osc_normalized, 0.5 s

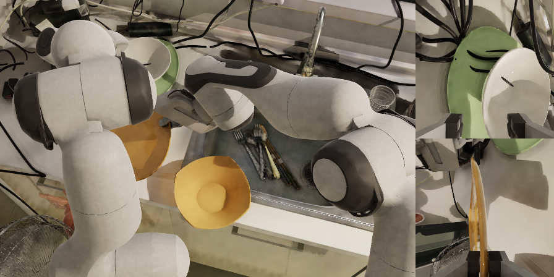R 400 295 351, -36 74 -57, 25 -51 -82, 8. L 546 503 315, 41 -26 -87, 74 -46 49, 39. Camera -144 44 1415, 44 11 -89, 25 -97 0

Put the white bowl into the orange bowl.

[0.000, 0.000, 0.000, 0.000, 0.000, 0.000, 1.00, 0.059, -0.041, -0.119, 0.000, 0.000, 0.000, -0.02]
